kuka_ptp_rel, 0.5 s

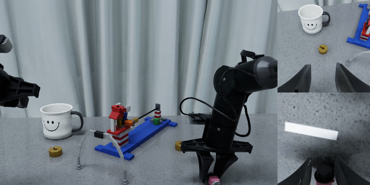R joints 21 94 -69 8 61 8, 298 -147 16, 6 14 -99, 19 -97 -13, 29. L joints 0 51 -53 -14 43 17, 280 259 199, 81 -15 -57, -19 -98 -1, 32. Camera -287 31 369, 96 -3 -27, -3 -100 0

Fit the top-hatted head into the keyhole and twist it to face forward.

R: PTP_REL {A1 0.09, A2 -1.25, A3 -1.09, A4 0.07, A5 1.62, A6 0.18}
R: GRIP(1.9)
